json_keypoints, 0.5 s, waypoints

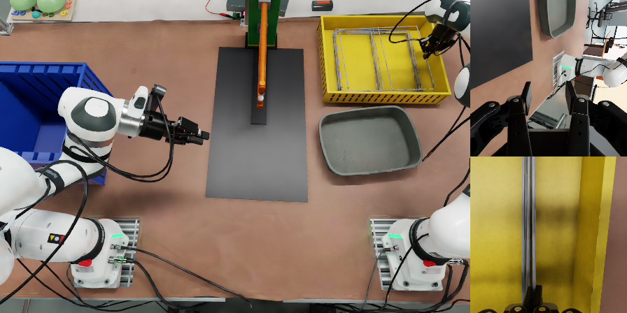R 711 -707 84, -7 -5 -100, -1 -100 5, 4. L 269 151 295, -8 -87 -49, -3 -49 87, 45. Camera -48 32 1041, 33 3 -94, 0 -100 -3
{"right": {"points": [718.5, -701.1, 203.2, 710.7, -694.9, 83.0, 710.5, -719.2, 84.2]}, "left": {"points": [279.1, 254.7, 354.6, 268.5, 134.8, 323.6, 270.3, 166.6, 267.4]}}

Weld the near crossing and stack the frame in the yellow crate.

{"right": {"points": [728.1, -695.3, 178.7, 725.7, -684.8, 58.8, 725.1, -704.8, 58.7]}, "left": {"points": [280.6, 253.5, 353.7, 270.1, 133.6, 322.7, 271.9, 165.4, 266.5]}}
